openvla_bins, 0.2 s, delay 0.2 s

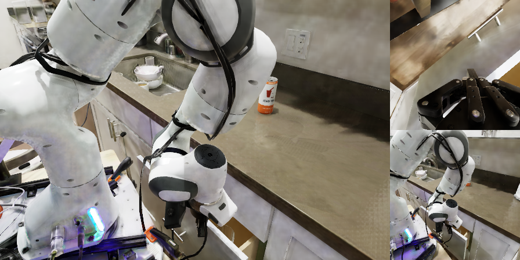R 15 300 778, -6 71 70, -2 -70 71, 0. Camera 438, 0 -86 -51

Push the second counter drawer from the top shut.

135 125 133 137 128 119 0
